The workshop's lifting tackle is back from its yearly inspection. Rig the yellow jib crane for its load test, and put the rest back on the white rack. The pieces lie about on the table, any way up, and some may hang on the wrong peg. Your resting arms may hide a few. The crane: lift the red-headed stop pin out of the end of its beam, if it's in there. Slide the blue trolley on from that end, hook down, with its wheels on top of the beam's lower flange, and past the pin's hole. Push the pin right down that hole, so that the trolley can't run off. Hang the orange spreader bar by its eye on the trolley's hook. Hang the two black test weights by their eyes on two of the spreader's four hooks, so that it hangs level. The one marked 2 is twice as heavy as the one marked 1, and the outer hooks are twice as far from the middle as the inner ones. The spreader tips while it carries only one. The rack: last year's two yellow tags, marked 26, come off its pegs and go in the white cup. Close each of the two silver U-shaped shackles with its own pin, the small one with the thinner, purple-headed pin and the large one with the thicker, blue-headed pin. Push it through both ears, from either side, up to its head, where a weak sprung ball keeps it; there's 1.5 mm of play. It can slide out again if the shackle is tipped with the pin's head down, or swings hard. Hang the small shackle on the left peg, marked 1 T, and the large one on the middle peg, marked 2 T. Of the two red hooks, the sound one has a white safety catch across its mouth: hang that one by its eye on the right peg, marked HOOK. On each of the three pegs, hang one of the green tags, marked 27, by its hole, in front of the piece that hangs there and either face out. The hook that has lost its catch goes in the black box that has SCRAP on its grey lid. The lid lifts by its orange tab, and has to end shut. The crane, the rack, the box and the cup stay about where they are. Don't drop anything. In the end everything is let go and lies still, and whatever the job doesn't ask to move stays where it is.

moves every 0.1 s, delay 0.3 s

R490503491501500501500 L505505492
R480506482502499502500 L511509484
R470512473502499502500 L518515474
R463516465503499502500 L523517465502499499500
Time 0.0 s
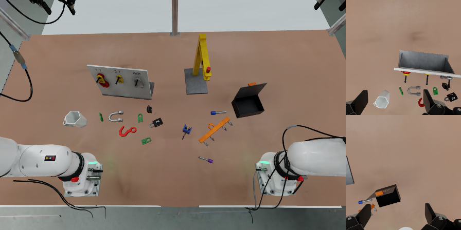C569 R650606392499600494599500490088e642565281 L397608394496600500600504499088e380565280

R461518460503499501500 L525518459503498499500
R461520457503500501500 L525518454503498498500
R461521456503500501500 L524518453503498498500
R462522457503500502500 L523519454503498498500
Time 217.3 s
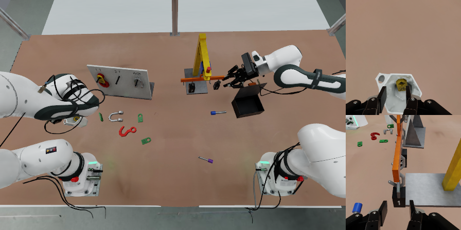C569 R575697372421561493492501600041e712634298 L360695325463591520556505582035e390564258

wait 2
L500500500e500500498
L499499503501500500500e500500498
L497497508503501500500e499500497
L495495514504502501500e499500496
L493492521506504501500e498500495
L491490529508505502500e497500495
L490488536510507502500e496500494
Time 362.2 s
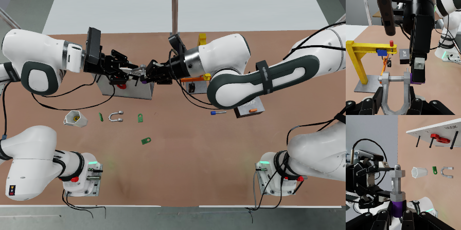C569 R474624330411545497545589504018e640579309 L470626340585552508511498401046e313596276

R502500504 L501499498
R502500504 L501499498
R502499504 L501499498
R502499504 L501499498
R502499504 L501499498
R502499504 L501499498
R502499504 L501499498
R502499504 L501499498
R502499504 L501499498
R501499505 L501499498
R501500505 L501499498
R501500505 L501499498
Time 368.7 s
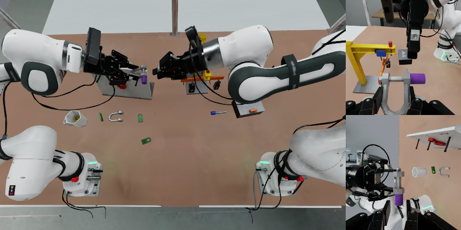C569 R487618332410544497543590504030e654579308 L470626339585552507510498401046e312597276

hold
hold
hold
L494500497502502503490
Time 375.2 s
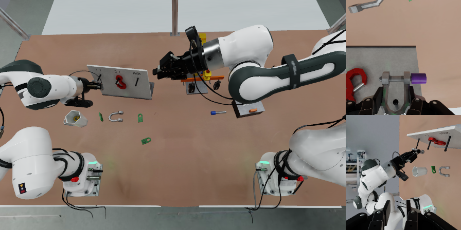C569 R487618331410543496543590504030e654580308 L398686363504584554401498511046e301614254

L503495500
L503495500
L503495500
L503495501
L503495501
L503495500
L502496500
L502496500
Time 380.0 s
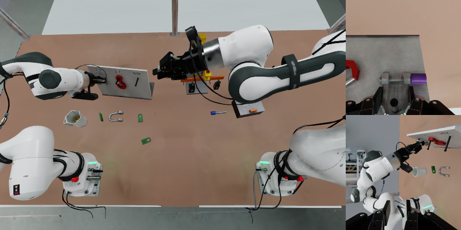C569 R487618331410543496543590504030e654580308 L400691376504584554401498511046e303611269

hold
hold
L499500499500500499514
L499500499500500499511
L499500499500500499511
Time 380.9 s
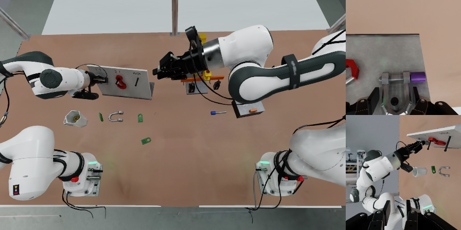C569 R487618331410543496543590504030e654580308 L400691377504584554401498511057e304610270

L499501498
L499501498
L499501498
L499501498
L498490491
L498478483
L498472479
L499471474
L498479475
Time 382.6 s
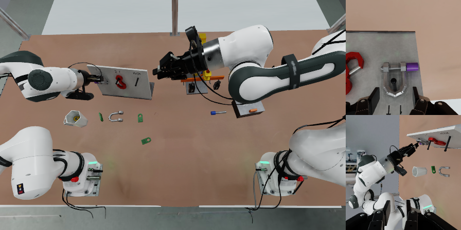C569 R487618331410543496543590504030e654580308 L398681373503582557400498509057e304606260

L503498489497502500500
L502498489497502500500
L502499489497502499500
L502499489497502499500
L502499489497502499500
L502499489497502499500
L502499489497502499500
L501498490497502500500
L501498493
L500498496
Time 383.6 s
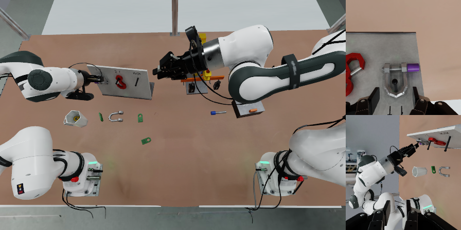C569 R487618332410543496543590504030e654580308 L399681372504583556401498510057e304607259

L500499497
L500500498
hold
hold
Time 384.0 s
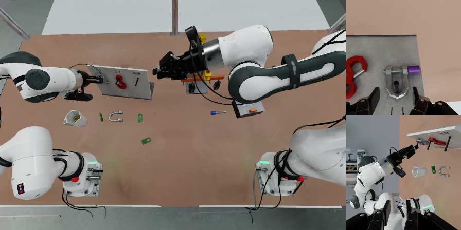C569 R487618332410543496543590504030e654580308 L399681370505583555401498511057e303609258

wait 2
L509494498499500500511
L519488498498500500511
L533486498497500500510
L544487500497500500500
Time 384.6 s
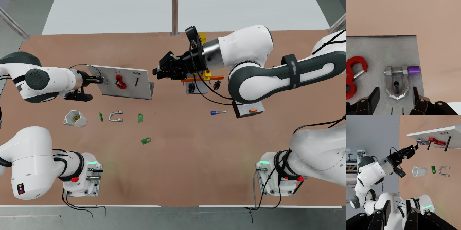C569 R487618332410543496543590504030e654580308 L399681370505584554401498511057e303609259

L548489504
L539493508498499500500
L533497510
L526500511498497502500
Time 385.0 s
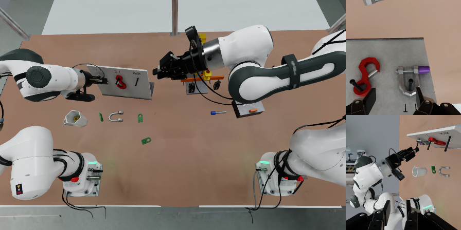C569 R487618332410543496543590504030e654580308 L407677366507585552401500513067e304608263

L522502511498496502500
L520502512499496502500
L514502512500497503500
L513503512500497503500e524470518
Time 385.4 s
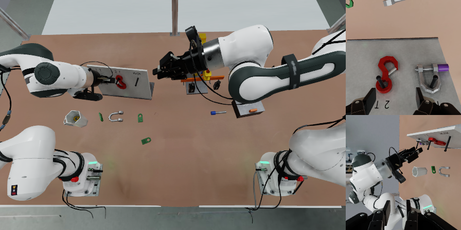C569 R487618332410543496543590504030e654580308 L417676365509586549401502515067e306607274

L511504511499497502500
L512504512499496502500
L514504512500497501500
L513504512500497501500
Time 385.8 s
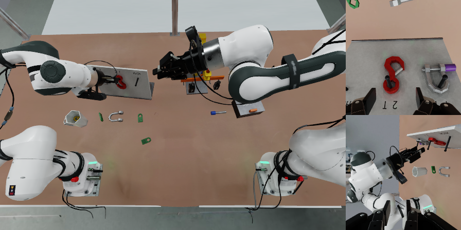C569 R487618332410543496543590504030e654580308 L421676365509587548401501515067e308604279

L513505512500497501500
L512506512499497501500
L510505512500497501500
L509503513500497501500
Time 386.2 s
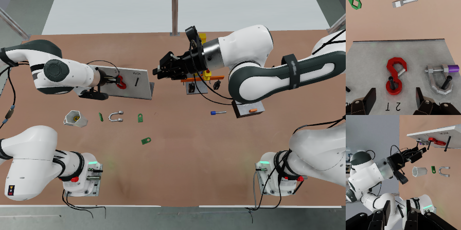C569 R487618332410543496543590504030e654580308 L423677365508588547401501515067e310602281

L507502512501497501500
L507501512501497501500
L506502512501497501500
L506502512501497501500
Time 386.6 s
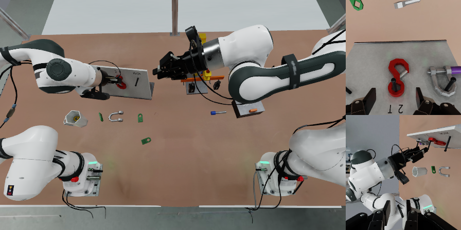C569 R487618332410543496543590504030e654580308 L424678365508589546401501515067e311602282

L506502512501497501500
L507502512501497501500
L507501512501497501500
L506502511
L505502509
L504503508
L503503507
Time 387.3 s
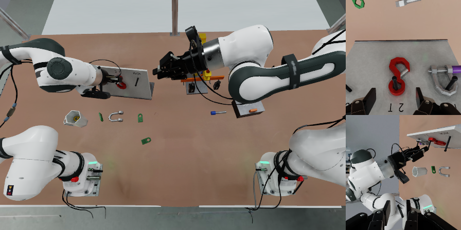C569 R487618332410543496543590504030e654580308 L425677366508588546401502514067e311601283

L503503507
L503503507
L503503507
L503503507
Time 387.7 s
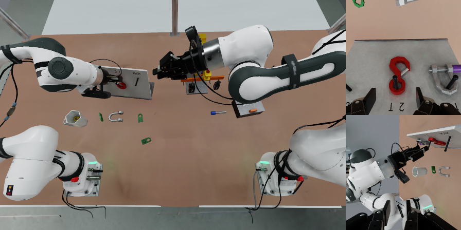C569 R487618332410543496543590504030e654580308 L425677367508588546401501514067e312600284

L502503506
L502502505
L501501503
hold
hold
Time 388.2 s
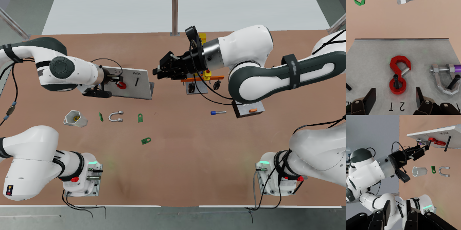C569 R487618332410543496543590504030e654580308 L425678368507588546401502513067e313599284

hold
hold
hold
L500506503
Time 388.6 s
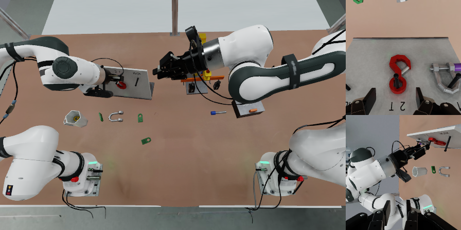C569 R487618332410543496543590504030e654580308 L426678368506588547401500512067e315597285

L500512506
L501517510
L502519512
L502517514
L502512513504501500500
L502509512504501500500
L501507511504501500500
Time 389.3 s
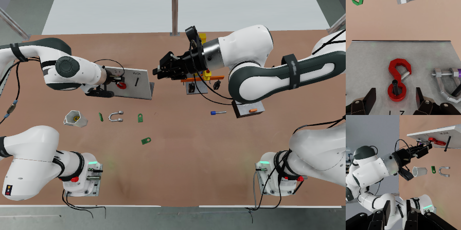C569 R487618332410543496543590504030e654580308 L426684370507590544401502512067e316596287

L500507510504501501500
L501506509504501501500
L501505509504501501500
L502505509504501501500
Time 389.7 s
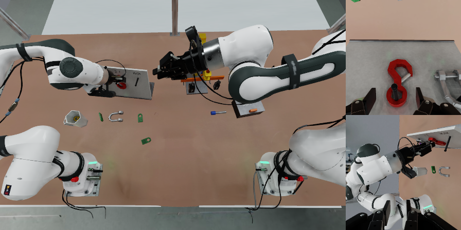C569 R487618332410543496543590504030e654580308 L426687371507590544401502512067e318596289

L501504508504501501500
L501504507504501501500
L501502506504501501500
L501501506504501500500
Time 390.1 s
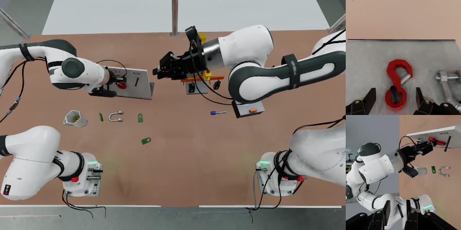C569 R487618332410543496543590504030e654580308 L426688373507590544401502512067e318596291

L501500506504501500500
L500500505504501500500
L500500505504501501500
L500500505504501501500
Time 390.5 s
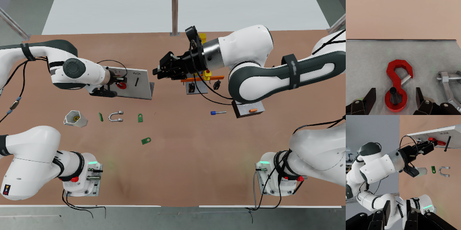C569 R487618332410543496543590504030e654580308 L426689373507589544401502512067e319596291

L500500505503501501500
L500500505503501501500
L500500504503501501500
L500500504503501501500
L500500504503501501500
L500500504503501501500
L500500504503501501500
L500501503503501501500
L500501502
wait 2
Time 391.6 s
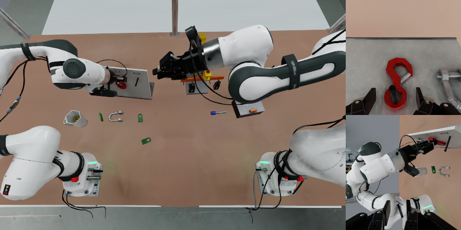C569 R487618331410543496543590504030e654580308 L426689374507589546401501512067e319596291

hold
hold
hold
hold
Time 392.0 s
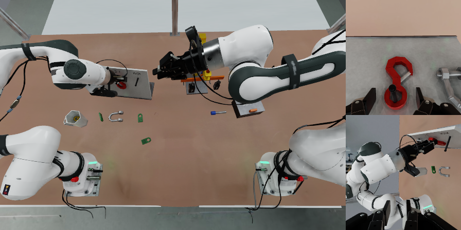C569 R487618331410543496543590504030e654580308 L426689374507588547401501513067e319596292

L500501498
L500501498500500500460
L500501498500500500460
L500499498500500500460
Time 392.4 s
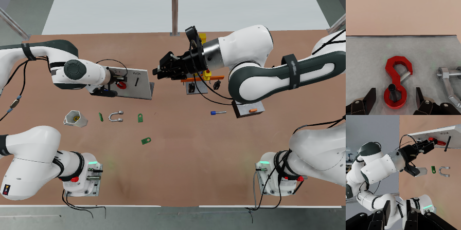C569 R487618331410543496543590504030e654580308 L426689375507588547401501513067e319596292

L500496499500500500460
L500495499500500500462
L500494499500500500463
L500494496500500500463
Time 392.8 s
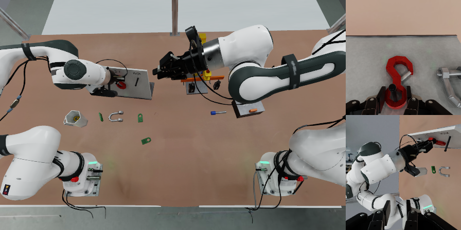C569 R487618331410543496543590504030e654580308 L426689375507588547401501513037e319596292

L499493492
L498491484
L496490475
L493490469
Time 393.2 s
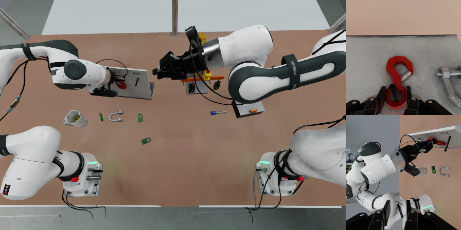C569 R487618331410543496543590504030e654580308 L427688375507588547401501513037e319596292

L491491466
L491492472
L492493474497499499490
L493493476497499499490
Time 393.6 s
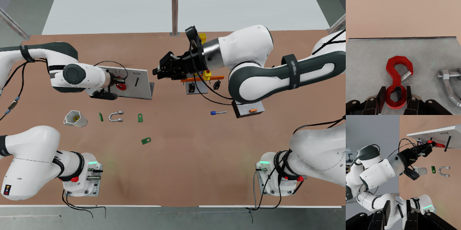C569 R487618331410543496543590504030e654580308 L427686369507587549401500514037e318595288

L494492477496499498490
L495492478496499498490
L496493481496499497490
L496493481497499497490
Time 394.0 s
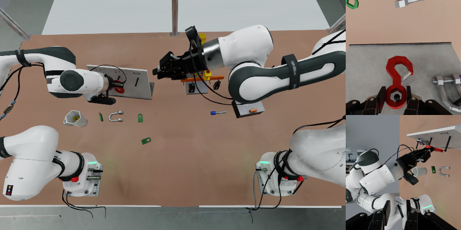C569 R487618331410543496543590504030e654580308 L426686364505587550401498513037e317594284

L496492481496499497490
L497492480496500497490
L497492480496500497490
L497492483497500497490
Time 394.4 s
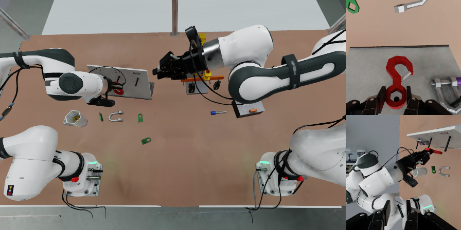C569 R487618331410543496543590504030e654580308 L425686362504587550401498513037e317594282

L496492486497500497490
L496493489497499497490
L497493490497499497490
L497493490497499497490
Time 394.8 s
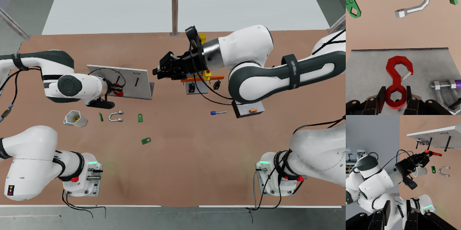C569 R487618331410543496543590504030e654580308 L425685359505587549401498513037e316594281

L498493490497500497490
L497493490497500497490
L497492491497500497490
L497492491497500497490
L497492491497500497490
L497492491497500497490
L497493491497500497490
L499493492497500497490
L500494494498501497490
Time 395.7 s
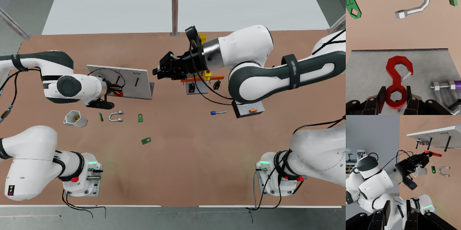C569 R487618331410543496543590504030e654580308 L425685359505587549401498512037e315595280

L501495495498501498490
L502495496
L502495497
L502495497
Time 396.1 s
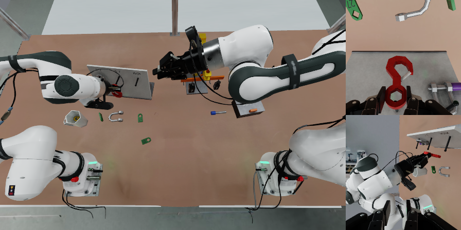C569 R487618331410543496543590504030e654580308 L424685358505587548401499511037e314596279

L502495497
L502496497
L502496498
L502496498
L502496498
L502496498
L502496498
L502496498
L501496499
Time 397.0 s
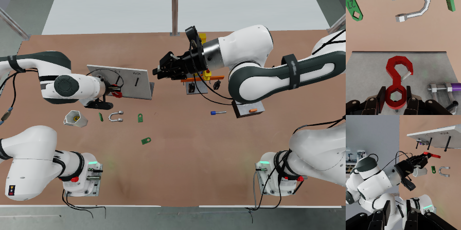C569 R487618331410543496543590504030e654580308 L424685357505588548401499511037e313597279

L501497500
hold
hold
hold
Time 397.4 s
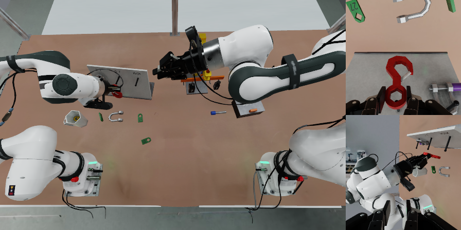C569 R487618331410543496543590504030e654580308 L424684357506588547401501512037e312598279

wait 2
L509497496
L518494491
L532492490
L543492490500499501490
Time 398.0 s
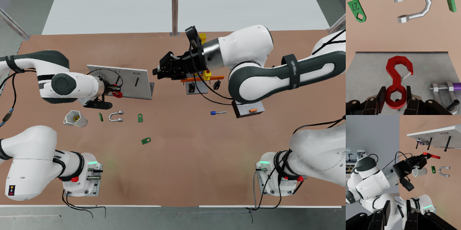C569 R487618331410543496543590504030e654580308 L425683357507588547401501512037e312599279

L550493493
L540496499500497502490
L538497504501497503490
L535498507502496504490
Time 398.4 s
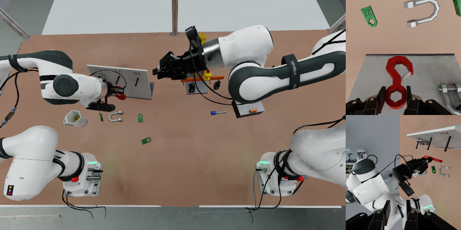C569 R487618331410543496543590504030e654580308 L434681351510589545401504515037e315597284

L529500509502496503490
L528502510502496503490
L526504511502496503490
L524505511501496502490
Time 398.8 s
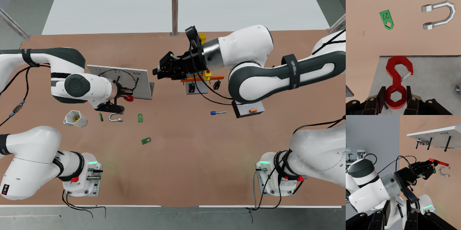C569 R487618331410543496543590504030e654580308 L444679349509589544401503515037e322593293

L519507513502497502490
L514508515502497501490
L510509516502497500490
L508508516502497500490
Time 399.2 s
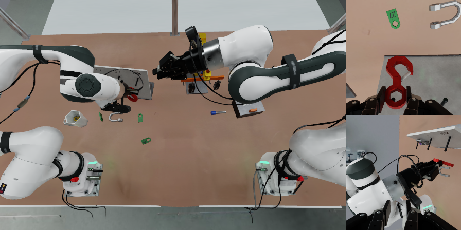C569 R487618331410543496543590504030e654580308 L448680350507590544401501514037e328590297

L508508517503497500490e523482499
L508507517503498500490
L509506517504498500490
L509504516505499501490
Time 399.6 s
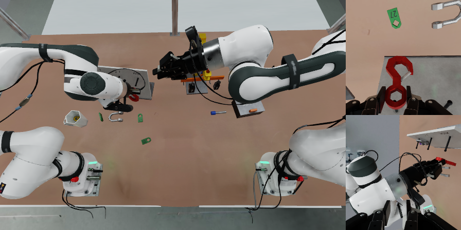C569 R487618331410543496543590504030e654580308 L449682351506590542401501513037e331588298

L509503515505499501490
L509501514505499501490
L509501514505499500490
L509500514505499500490
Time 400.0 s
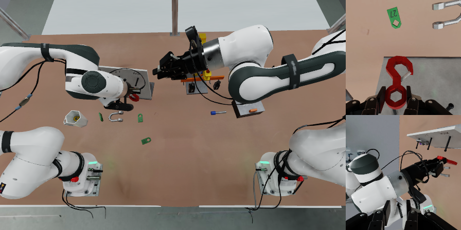C569 R487618331410543496543590504030e654580308 L449684352506591541401501512037e332587299

L509500513505499500490
L509500513505499500490
L509500513505499500490
L509501513505499500490
L508501513505499500490
L507501513505499501490
L505501511505499501490
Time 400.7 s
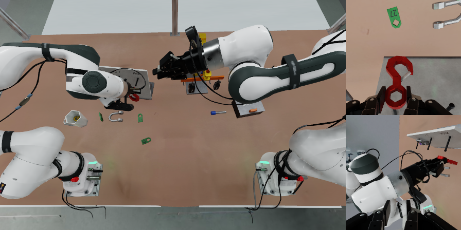C569 R487618332410543496543590504030e654580308 L450683352507591541401502513037e333587299

L505500511505499501490
L505501510505499501490
L505500510504498500490
L505500510504498500490
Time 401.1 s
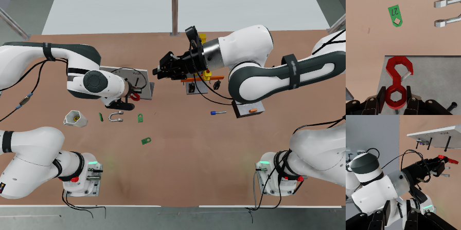C569 R487618332410543496543590504030e654580308 L450684353507591542401501513037e334586299

L504500510504499500490
L504501510504499501490
L504501509504499501490
L504501509504499501490
L504501509504499501490
L504501509504499501490
L504501509504499501490
L504501509504499501490
L503500507503499500490
L502500504
